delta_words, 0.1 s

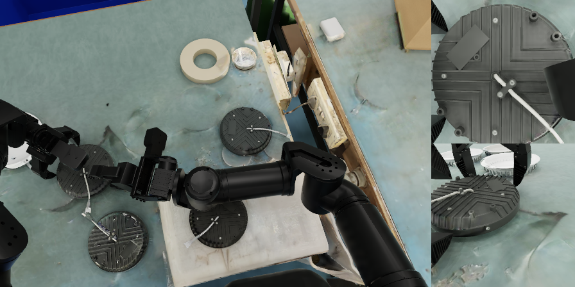R -301 850 237, -81 56 16, 55 83 -12, 65. L -424 890 302, -5 100 2, -48 -1 -88, 94. Camera 889, 0 93 37, 100 0 0

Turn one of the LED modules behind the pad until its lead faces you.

R left 5 up 5 near 3 tipaway 1 tipleft 2 close 3 L right 15 down 7 away 4 cw 5 tipright 1
